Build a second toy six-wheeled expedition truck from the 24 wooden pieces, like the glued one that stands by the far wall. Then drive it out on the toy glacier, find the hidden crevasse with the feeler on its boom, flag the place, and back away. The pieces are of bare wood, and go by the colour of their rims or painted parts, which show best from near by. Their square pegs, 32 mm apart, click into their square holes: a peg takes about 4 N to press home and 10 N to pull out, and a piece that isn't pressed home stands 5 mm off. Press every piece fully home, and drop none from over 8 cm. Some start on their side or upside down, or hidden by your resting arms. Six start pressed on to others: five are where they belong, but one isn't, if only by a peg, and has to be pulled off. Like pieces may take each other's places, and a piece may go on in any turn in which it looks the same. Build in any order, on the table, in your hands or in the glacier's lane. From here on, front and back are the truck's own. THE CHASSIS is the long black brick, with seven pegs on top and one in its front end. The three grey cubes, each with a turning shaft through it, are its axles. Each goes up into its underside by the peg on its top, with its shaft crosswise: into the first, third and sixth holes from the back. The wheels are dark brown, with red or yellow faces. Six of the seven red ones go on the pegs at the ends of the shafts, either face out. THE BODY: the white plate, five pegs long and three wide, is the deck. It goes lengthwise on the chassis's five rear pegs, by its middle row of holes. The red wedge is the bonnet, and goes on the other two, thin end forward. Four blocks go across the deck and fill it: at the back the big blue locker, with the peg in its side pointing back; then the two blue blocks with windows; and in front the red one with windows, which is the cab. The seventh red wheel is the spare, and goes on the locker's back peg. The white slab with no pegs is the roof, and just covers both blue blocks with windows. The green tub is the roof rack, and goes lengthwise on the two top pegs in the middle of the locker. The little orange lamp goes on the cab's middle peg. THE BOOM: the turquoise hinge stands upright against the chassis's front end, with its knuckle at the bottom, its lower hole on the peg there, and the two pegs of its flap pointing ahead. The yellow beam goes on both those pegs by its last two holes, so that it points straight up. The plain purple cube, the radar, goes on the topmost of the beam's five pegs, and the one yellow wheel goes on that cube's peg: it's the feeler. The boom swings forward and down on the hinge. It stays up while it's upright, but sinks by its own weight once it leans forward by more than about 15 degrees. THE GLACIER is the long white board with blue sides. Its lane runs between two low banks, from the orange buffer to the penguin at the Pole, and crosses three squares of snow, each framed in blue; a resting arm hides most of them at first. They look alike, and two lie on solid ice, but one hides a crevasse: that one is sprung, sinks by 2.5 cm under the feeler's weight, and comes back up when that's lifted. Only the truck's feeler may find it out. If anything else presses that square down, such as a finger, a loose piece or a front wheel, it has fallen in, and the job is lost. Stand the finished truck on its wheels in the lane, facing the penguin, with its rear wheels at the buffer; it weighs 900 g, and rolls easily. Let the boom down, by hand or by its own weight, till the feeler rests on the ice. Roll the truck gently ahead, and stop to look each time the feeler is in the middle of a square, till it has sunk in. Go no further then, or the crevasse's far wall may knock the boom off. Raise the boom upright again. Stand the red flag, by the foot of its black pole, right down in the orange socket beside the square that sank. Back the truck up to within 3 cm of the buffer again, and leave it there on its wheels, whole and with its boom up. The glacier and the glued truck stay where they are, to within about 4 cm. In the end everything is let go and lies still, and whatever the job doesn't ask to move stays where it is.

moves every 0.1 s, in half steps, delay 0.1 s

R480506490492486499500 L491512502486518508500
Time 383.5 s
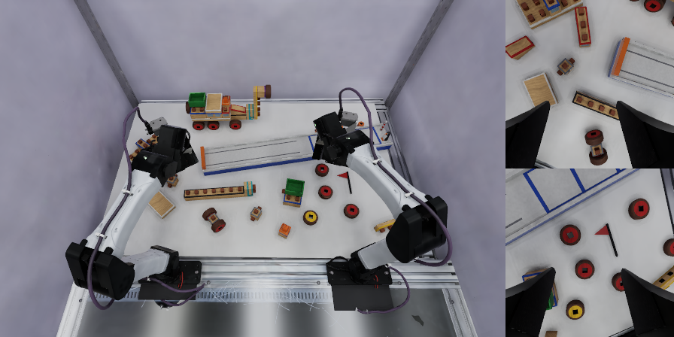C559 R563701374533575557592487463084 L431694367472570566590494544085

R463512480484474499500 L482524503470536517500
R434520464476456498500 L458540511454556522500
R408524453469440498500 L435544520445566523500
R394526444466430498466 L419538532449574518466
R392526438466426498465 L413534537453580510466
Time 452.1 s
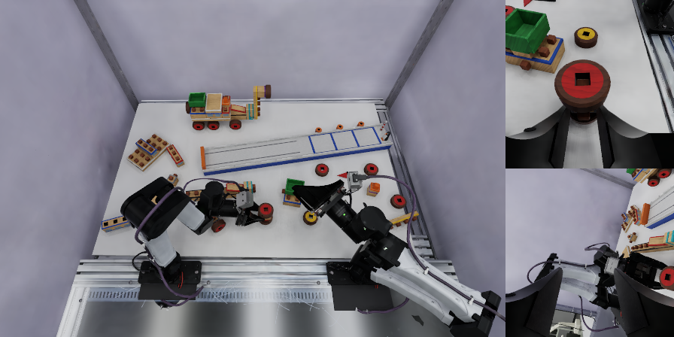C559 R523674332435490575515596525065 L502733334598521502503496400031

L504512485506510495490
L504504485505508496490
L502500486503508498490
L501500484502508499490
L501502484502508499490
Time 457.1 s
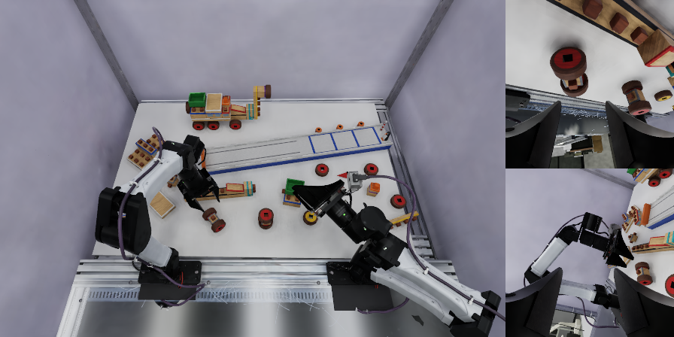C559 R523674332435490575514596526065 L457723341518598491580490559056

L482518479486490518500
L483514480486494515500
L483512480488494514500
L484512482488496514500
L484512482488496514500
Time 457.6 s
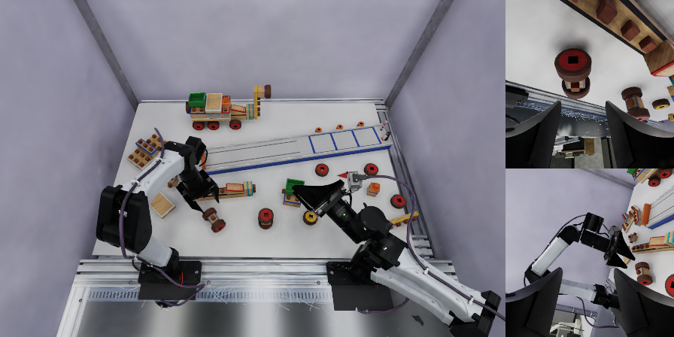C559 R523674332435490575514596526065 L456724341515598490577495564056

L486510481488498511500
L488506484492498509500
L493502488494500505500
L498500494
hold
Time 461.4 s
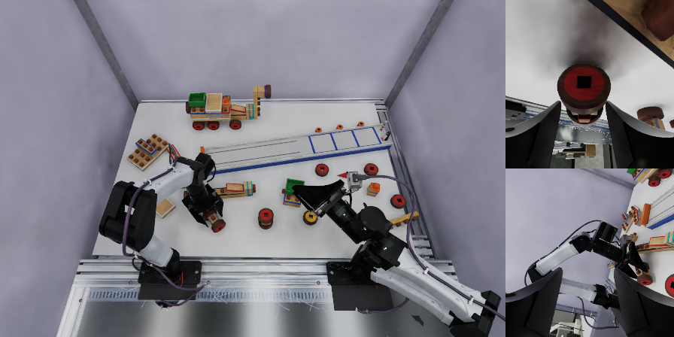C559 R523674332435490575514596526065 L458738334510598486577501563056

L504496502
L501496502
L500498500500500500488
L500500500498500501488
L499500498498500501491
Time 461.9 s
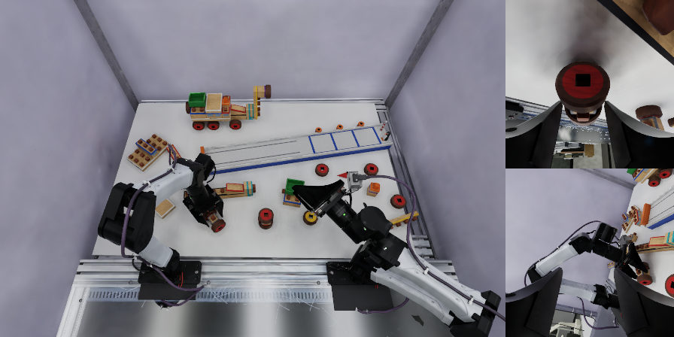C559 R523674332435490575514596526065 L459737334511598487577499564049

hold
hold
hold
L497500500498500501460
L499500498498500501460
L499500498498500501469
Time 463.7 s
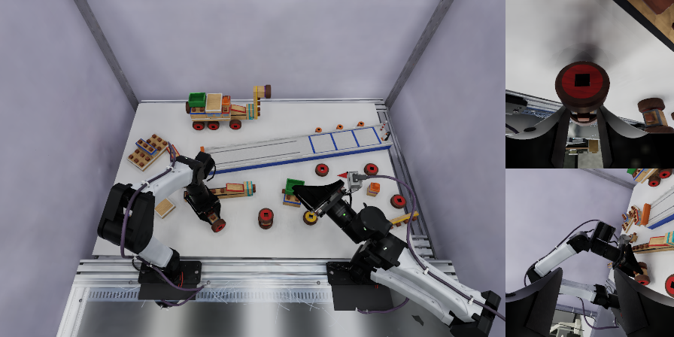C559 R523674332435490575514596526065 L460734333515598486581497559031

L575458544562578426490
L574468542571582428490
L570476538575584430490
L566476538582584432490
L565472541587584433490
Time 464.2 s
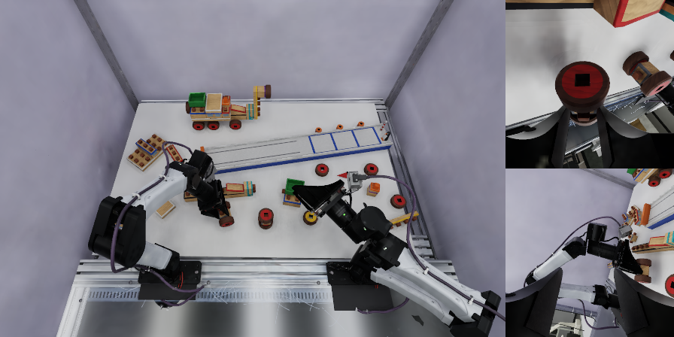C559 R523674332435490575514596526065 L469729335546589500588455515031

L562466544596582434490
L561462542601580435490
L557460540606578439490
L556456538612576439490
L553452535616576442490
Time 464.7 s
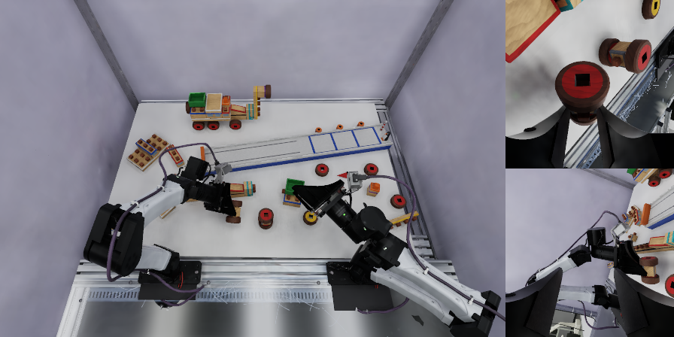C559 R523674332435490575514596526065 L477729337573568507563437456031

L551448532620574441490
L546446525624570443490
L541446519629568442490
L534456509624562446490
L530462503619558449490
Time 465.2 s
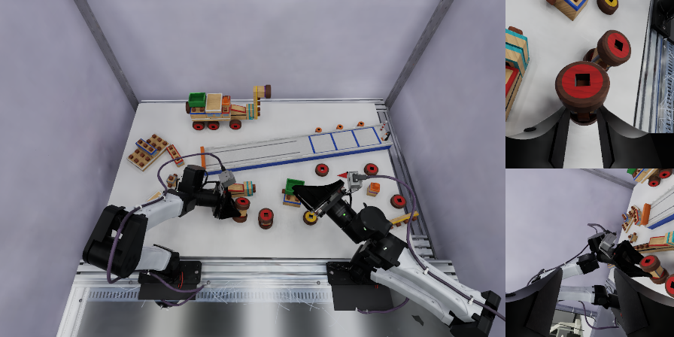C559 R523674332435490575514596526065 L482728338591542506522464410031

L519488496592544459490
L512510489566530468490
L506522491537518480490
L504524492520512487490
L507502502516508488490
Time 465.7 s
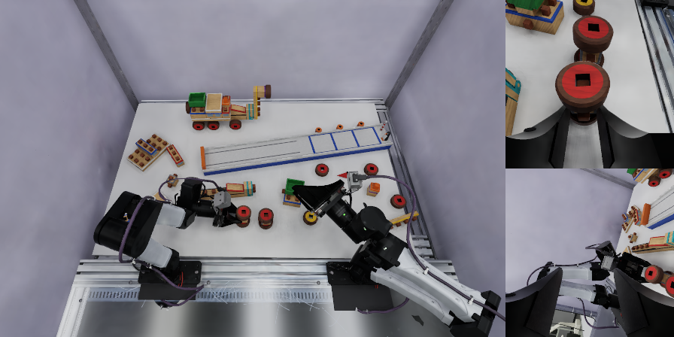C559 R523674332435490575514596526065 L483734334596526499501493400031

L502500503512504493490
L498500501509500496490
L497500502508500497490
L497500502508500497490
L497500502508500497490
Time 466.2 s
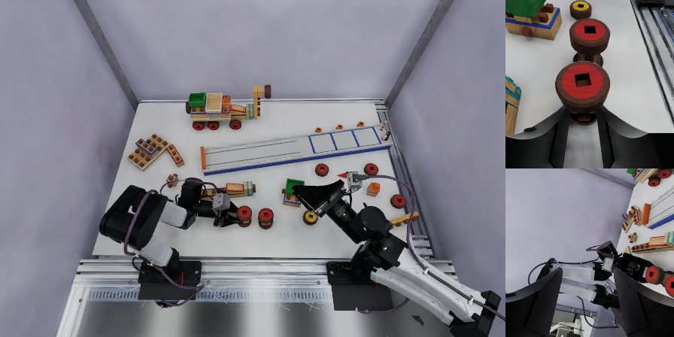C559 R523674332435490575514596526065 L484735334597523497498496400031

L497498502506500498490
L498498501
hold
hold
hold
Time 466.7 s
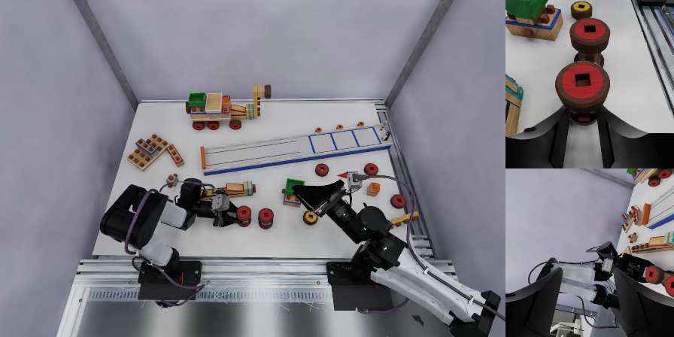C559 R523674332435490575514596526065 L484735334597523498498499400031

R499514516499504481500 L500498500502500499517
R499530528496508461500 L500498500500500500517
R500538554489514438500 L474506475490506503516
R505528571488516427500 L447512452479512505500
R512520583487514422500 L427504452476510505500
R517528587483512420500 L425488456477508502500
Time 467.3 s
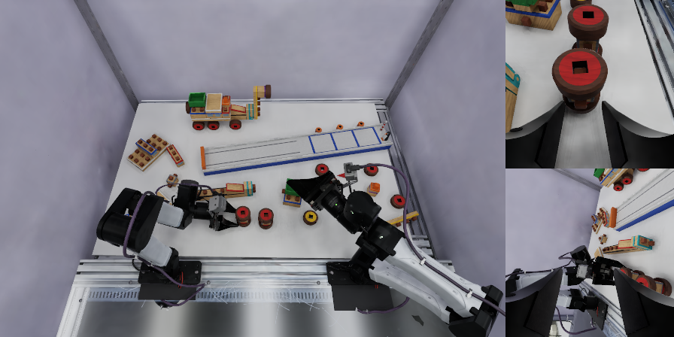C559 R522680341442513580543589516065 L479737333597526498499496400046

R524538587478506419500 L425476466469504505500
R533542585474504422500 L422466476458500511500
R542546583471500427500 L416436500447498519500
R550548578469496431500 L409414522436496528500
R558552574464492437500 L402406543431494544510
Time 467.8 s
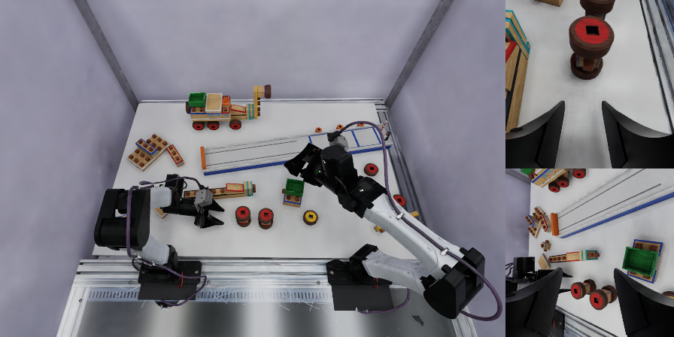C559 R526690361463552577580560498065 L466735336595533499503487401046

R561556572460490440500 L396406552426494555510
R568564564457488445500 L397418546423490564507
R571566559455484449500 L408442523420486567500
R577572550451482454500 L414464509418478571500
R582574546450482460500 L414472514423470574500
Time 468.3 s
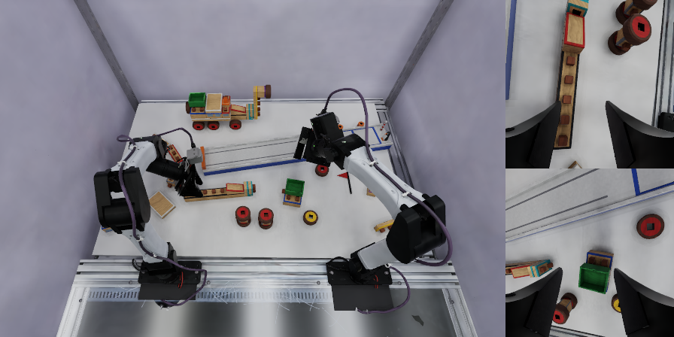C559 R538704378485580558596526488065 L448721356580560495519467408056

R585582537451482467500 L413478524433460577500
R585586531451482471500 L417480529441454578500
R582590524455484479500 L419486532450448580500
R575592524460486483500 L423488537457444579500
R556578508470490490500 L428496541466438578500
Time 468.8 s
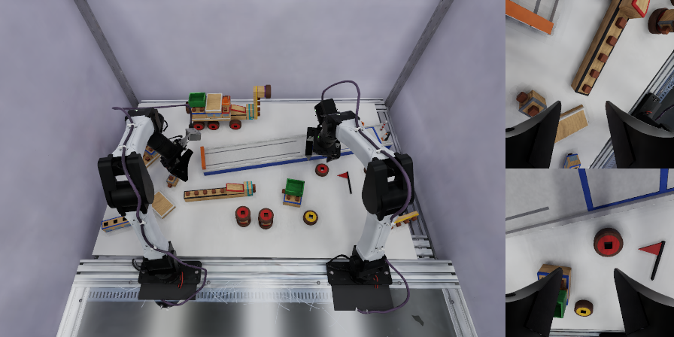C559 R554725388499596529599504490065 L432718369549587490556460427056

R538564497478494494500 L429500545474434579500
R517528493489496498500 L434508549485432574500
R505506494 L439514555494432572500
R502498496 L451532544501442559500
R502498496 L460544537509454548500
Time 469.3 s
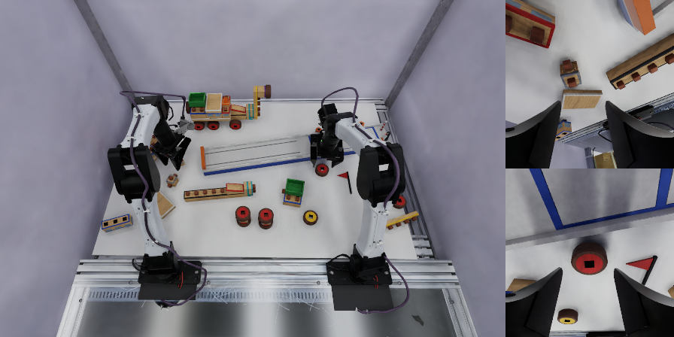C559 R560735388502598518600499493065 L420721380513599492589485457056

R502498496 L476552501503472530500
R502498496 L488558464495486516500
R502498496 L497536465494492509500
R504498495 L500506483500496507500
R504498495 L500476510510496507500
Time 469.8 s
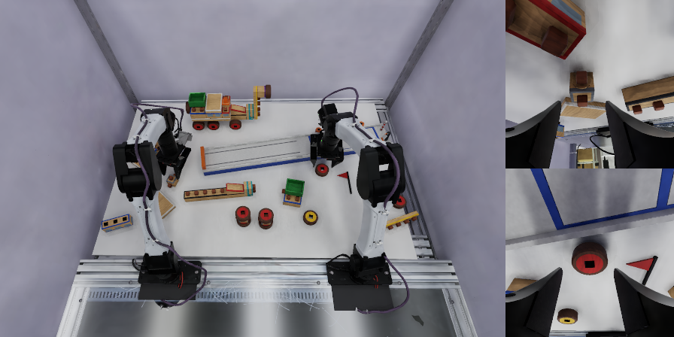C559 R560735388502598518600499493065 L417734377500599487595495469056

R502498496 L500470510509498506500
R502498496 L501470504508498504500
R500498497 L500470503506498505500
L501472502506498505500
L501478502
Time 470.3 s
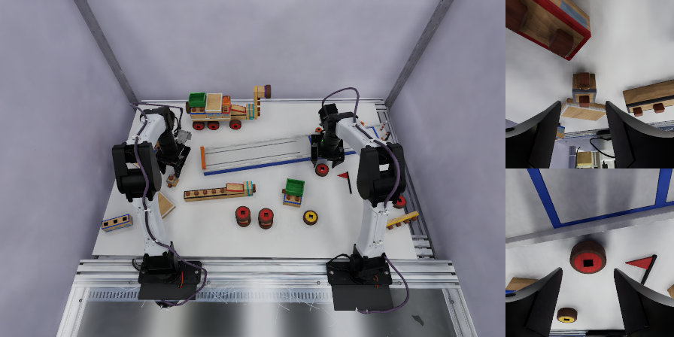C559 R560735388502599517600499493065 L416733378499600491595498470056

L504490499
L503498498
hold
R500498503
hold
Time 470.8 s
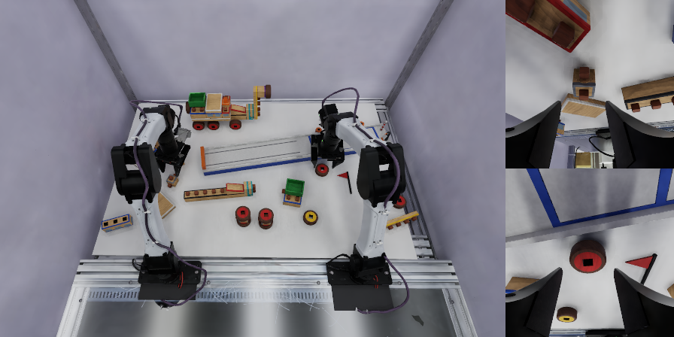C559 R560735387502599517600499493065 L416731378498600492596500471056

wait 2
L500504500
L500504500
L500504500
L500504500
L500504500
L500504500
L500504500
L500504500
L500504500
L500504500
R497514500 L497518492
R497528500 L495528486
R498538497 L495534484
R498542491 L496538481
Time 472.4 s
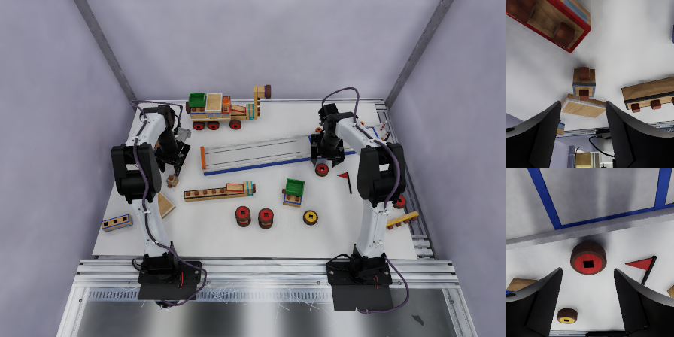C559 R560735388502598519600500493065 L417732378498600492596500471056

R498544484 L496532488
R499538486 L494528492
R499538486 L494524495
R498536484 L494518495
R500534483494500499500 L492516493
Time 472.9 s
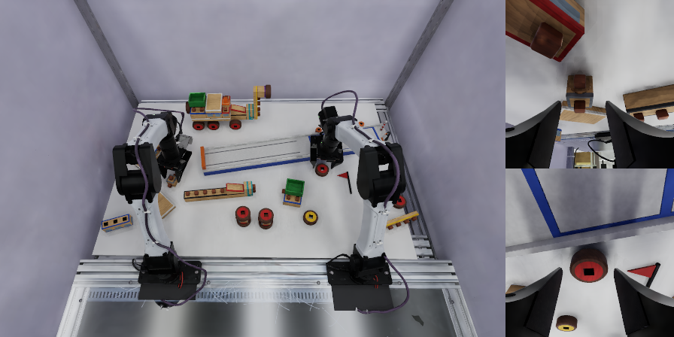C559 R560738389501598520600500493065 L417737375498599490596499471056

R500530483494500499500 L492516493
R499528481493500498500 L492514493
R500526483493500498500 L492508496
R500524483493500498500 L492502499
R501522484494500499495 L490500497503502500488
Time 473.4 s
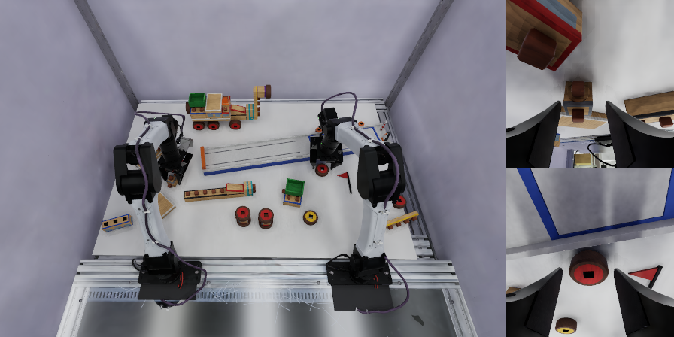C559 R560740388501598520600500493065 L417740374498599490596499470056

R502516489494500499495 L492498496503502500488
R499508496 L492498496503502500491
L492498496
L494496499
R500496503 L497492502
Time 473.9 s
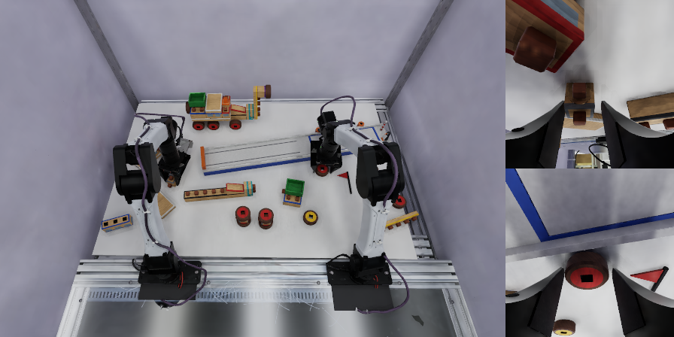C559 R560743386502599517600499493060 L416741374498599489595499470045

R500496503502500499460 L499490506504500499460
R500496503502500499460 L500494503503500500460
R500496503502500499460 L500498500500500500469
R500496503502500499460 L502502499499500498471
R500496503502500499460 L500502497499500498471
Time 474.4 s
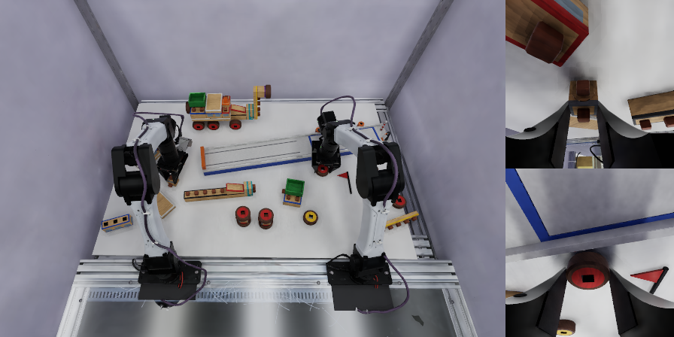C559 R560743386502599517600499493051 L416740374498600492595500469031

R500496503 L500502497499500498471
R500496503
R500496503
R500496503
R500496503
R500496503
R498496501
R498496501
R500496503
R498496501
R500496503
R500496503
hold
hold
R498496501
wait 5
L498478497498500504490
L495454494498500507490
L513424508512512516490
L530398530532522526490
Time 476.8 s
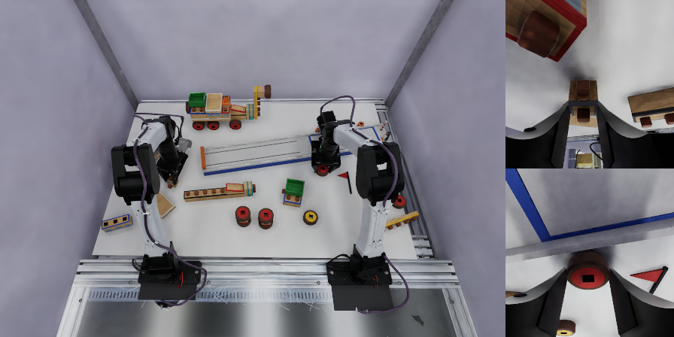C559 R560743386503599517600499493051 L415739373497599489595499469031

L559388553555534534490
L586394563566542536490
L601420559571542535490
L604442560571540532490
L607454560575534527490
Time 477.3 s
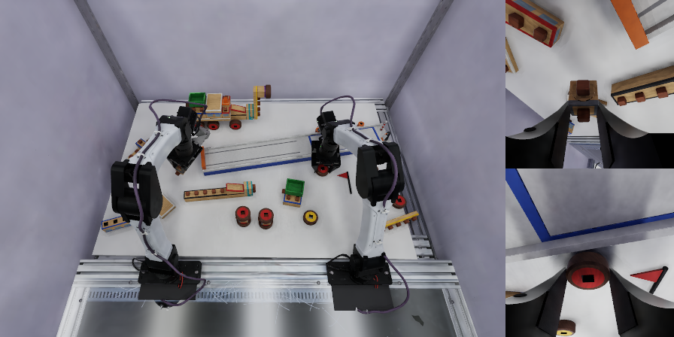C559 R560743386503599517600499493051 L430721377483596521583525450031

L615450561581532522490
L622442557587528513490
L628434552591526505490
L633428541592522497490
L635424532592518489490
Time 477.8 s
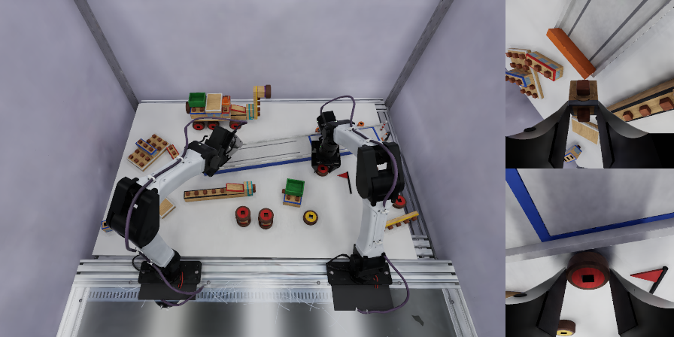C559 R560743386503598517600499493051 L452718379485579559564553445031

L637422513590516481490
L636420499587512473490
L629420476581510465490
L624418463577506460490
L616422449565506460490
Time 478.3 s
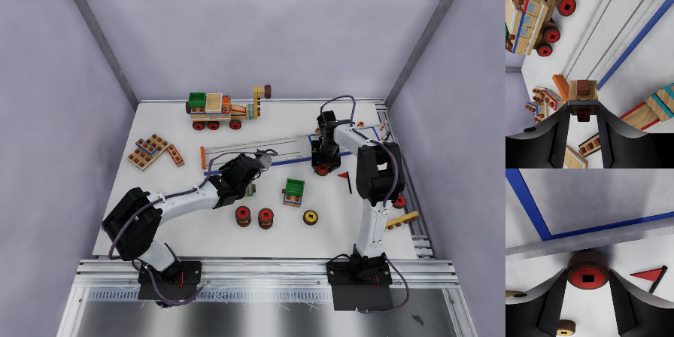C559 R560742386503598517600499493051 L477714373503550587558570457031

L609426442554504462490
L593424461536500468490
L579428479523498478490
L549448499514494485490
L532456509509492486490
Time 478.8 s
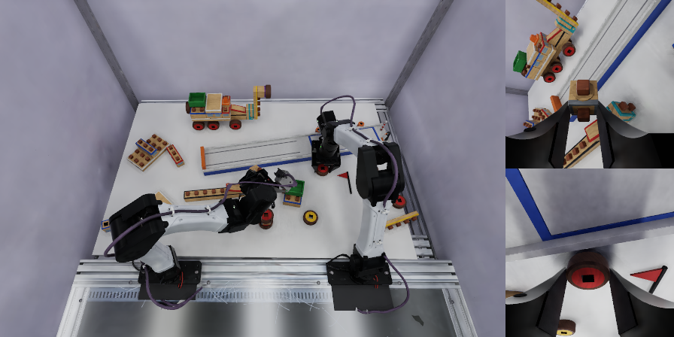C559 R560742386503598517600499493051 L496705363518529594562570466031

L516474505507492490490
L512482506506492491490
L514482505506492491490
L514482505506494491490
R497478490494504502490 L515484504506494491490
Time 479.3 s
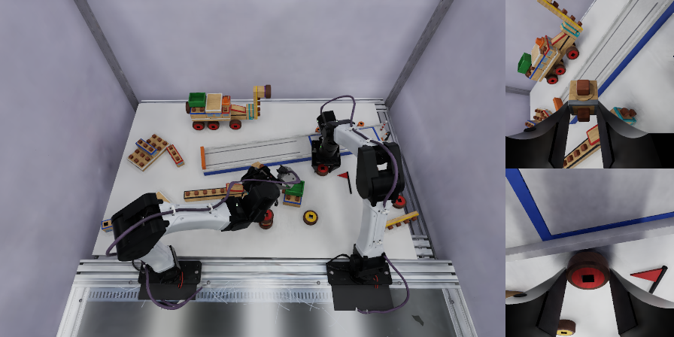C559 R560742386503598517600499493051 L497703364517527595564570469031

R493454480488508501490 L511488502504496492490
R465414479493514510490 L510492500504498492490
R439386478499520518490 L506494501502500493490
R409370468506526528490 L503494500
R391366461508528534490
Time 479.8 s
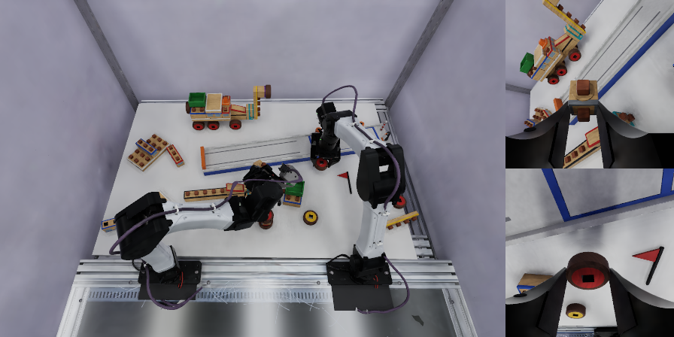C559 R556730387500598519599502487051 L498701364515524596567569472031

R383374450504530539490
R381384446501532542490
R382394438498532544490
R381400434496532545490
R379404428495528546490
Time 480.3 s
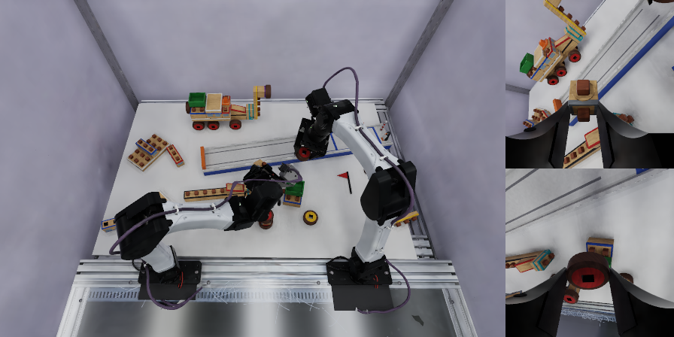C559 R534704380482594530593526474051 L498701364515524596568568472031

R375404428494526549490
R381428436493520545490
R387452445494516539490
R410498462493508525490
R428534476494502512490
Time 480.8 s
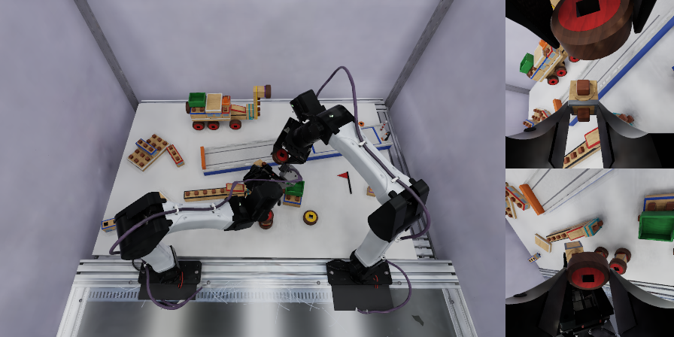C559 R512687366463587534581548465051 L498701364515524596568568472031

R457550492492500503490
R477546502493502500490
R486534511
R490534510
R490536507
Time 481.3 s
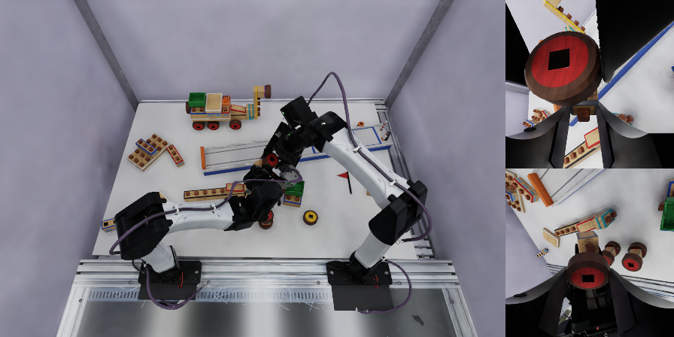C559 R506687363460585533578551464051 L499701364516524596568568472031

R492538506
R492534506
R494526505
R495516506
R498508501
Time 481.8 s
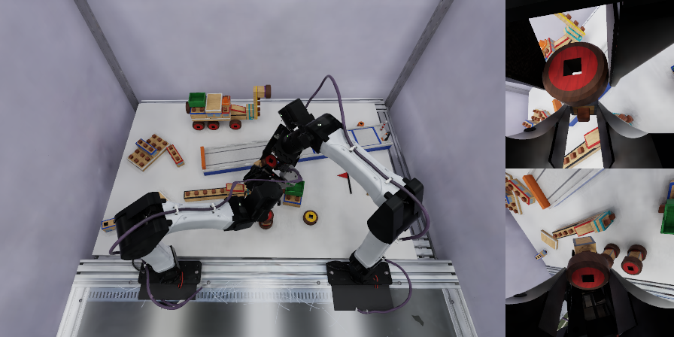C559 R506691364461586532578550463051 L499701364516524596567568472031

hold
hold
hold
R496498495507494500490
R492498496514490499490 L500502500
R489500496514492499490
